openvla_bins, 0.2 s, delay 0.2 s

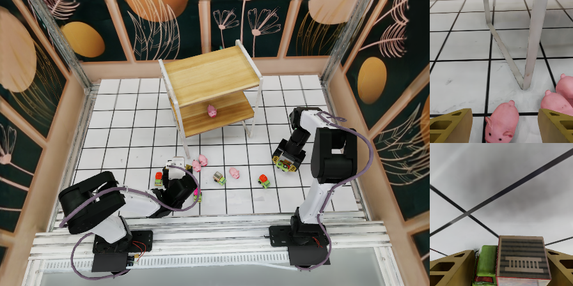R 265 86 1017, -21 72 66, 83 49 -26, 49. L -136 93 1000, -1 -58 82, 100 0 1, 51. Camera 967, 0 -51 -86

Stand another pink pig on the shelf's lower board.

125 125 125 148 127 109 116 128 128 128 128 128 128 140
